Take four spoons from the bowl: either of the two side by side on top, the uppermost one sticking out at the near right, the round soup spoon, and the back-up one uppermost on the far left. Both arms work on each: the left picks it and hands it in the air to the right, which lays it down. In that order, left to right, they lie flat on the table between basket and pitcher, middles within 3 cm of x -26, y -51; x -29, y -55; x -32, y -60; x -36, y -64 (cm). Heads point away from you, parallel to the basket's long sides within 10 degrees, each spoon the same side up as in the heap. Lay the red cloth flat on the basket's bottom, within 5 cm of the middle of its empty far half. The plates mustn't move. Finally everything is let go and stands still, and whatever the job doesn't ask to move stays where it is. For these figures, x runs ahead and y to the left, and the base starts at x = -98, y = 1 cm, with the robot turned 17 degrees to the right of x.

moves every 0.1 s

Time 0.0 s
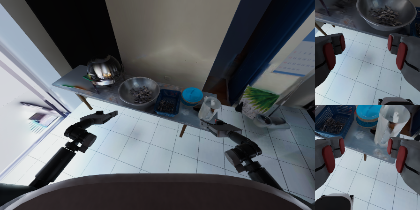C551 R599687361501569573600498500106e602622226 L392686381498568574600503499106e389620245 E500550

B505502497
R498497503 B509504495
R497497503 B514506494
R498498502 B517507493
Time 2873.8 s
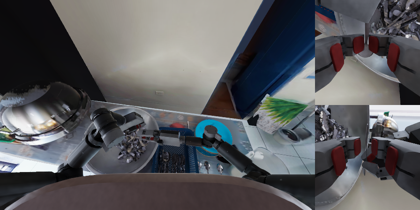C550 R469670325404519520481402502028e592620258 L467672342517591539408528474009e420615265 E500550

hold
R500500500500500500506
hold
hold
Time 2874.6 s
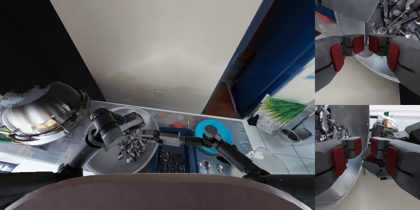C550 R469669325404518520481402502030e592620258 L467672342517591539408528474009e420615265 E500550

R500501500500500500505
hold
hold
R500500500500500500507
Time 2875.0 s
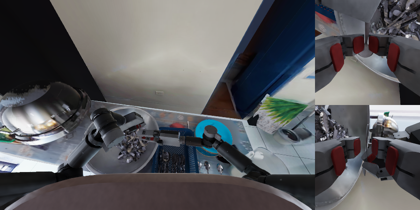C550 R469670324404519520481402502032e592620258 L467672342517591539408528474009e420615265 E500550

hold
hold
R500500500500500500505
hold
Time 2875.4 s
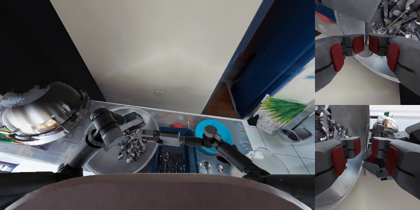C550 R469670324404519520481402502032e592620258 L467672342517591539408528474009e420615265 E500550

hold
hold
hold
hold
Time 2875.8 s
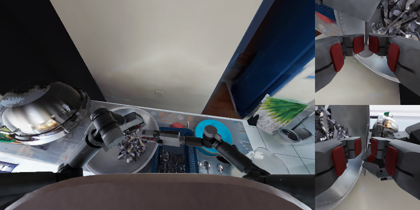C550 R469670324404519520481402502026e592620258 L467672342517591539408528474009e420615265 E500550

hold
R500500500500500500505
hold
hold
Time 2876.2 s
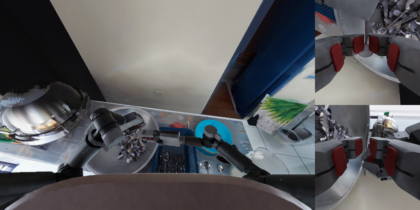C550 R469670324404519520481402502028e592620258 L467672342517591539408528474009e420615265 E500550

R500500500500500500507
hold
hold
R500500500500500501494
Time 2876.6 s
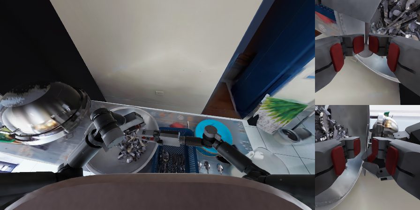C550 R469670324404519520481402502033e592620258 L467672342517591539408528474009e420615265 E500550

R500500501499501501487
R499500501499501500487
R498500500500500500491
hold
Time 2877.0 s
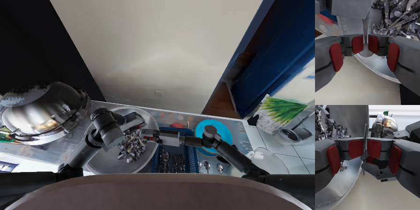C550 R469669325404518520482402502000e591620258 L468672342518591538408529474009e420615265 E500550

R500501500500500500507
hold
R500500500500500500505
R499500500500500500506
R500500500500500500505
R500500500500500500505
L499501499500500500505
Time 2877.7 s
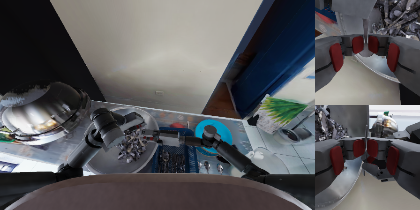C550 R469670325404518520482402502005e591620259 L467672342517591539408529474010e420615265 E500550

L499501499501500500505
R500500500500500500505 L499500500501500500507
R500500500500500500505 L500500500500500500509
R500500500500500500505 L500499500500500500509
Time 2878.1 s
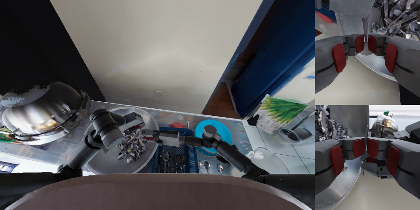C550 R468670325404518520482402502004e591620259 L467672342517590539408529474019e420615264 E500550

R500500500500500500506 L500498500500500500512e495499504
R500500500500500500506 L499496500500500500510e495498506
R500500500500500500505 L497493501500501500514
R500500500500500500505 L496489501500500500506
